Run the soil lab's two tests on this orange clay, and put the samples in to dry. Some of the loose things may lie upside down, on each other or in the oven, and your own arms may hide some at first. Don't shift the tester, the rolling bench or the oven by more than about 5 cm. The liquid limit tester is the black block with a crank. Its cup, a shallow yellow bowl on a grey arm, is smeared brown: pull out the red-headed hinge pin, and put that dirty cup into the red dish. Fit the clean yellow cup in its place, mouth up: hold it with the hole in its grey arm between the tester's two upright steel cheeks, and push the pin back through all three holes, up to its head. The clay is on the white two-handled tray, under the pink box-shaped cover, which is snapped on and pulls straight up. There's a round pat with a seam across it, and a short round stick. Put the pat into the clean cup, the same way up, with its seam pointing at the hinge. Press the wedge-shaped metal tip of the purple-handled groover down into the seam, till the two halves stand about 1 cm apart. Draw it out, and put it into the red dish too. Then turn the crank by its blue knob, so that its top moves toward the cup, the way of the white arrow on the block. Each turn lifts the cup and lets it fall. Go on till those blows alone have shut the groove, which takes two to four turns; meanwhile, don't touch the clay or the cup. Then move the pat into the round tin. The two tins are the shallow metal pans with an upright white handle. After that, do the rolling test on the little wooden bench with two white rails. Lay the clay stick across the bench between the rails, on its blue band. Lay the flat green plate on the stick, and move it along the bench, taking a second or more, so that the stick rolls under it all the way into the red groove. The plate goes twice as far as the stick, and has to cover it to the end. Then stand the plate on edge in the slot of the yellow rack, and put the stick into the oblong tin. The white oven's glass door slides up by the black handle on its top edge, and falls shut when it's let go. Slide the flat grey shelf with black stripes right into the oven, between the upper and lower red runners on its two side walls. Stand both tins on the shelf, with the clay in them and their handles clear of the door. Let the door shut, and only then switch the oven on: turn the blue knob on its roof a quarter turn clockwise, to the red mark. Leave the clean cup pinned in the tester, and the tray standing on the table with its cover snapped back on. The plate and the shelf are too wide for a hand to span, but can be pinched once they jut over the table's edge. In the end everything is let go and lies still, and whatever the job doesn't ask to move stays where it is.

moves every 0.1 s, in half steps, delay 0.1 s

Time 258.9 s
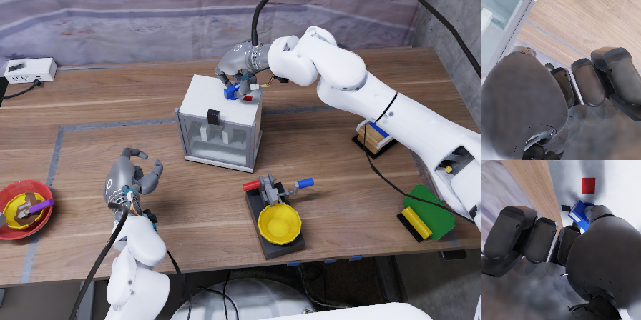C557 R496663407497599516548516414012e593620318 L447679368537558573411501545023e435665224

R496500498497548510491
R496500500499548510491
R494498499499548508491
R494498499499548508491
R496498500501548508491
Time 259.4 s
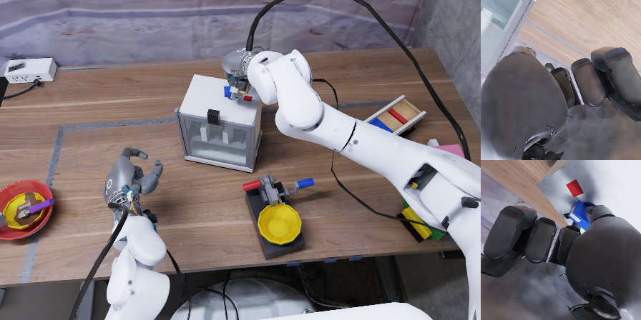C557 R496663407497599516506516401012e583627318 L447679368537558573411501545023e435665224

R496498502501548508491
R496498502501548508491
R496498502501528506491
R496498502502508502491
hold
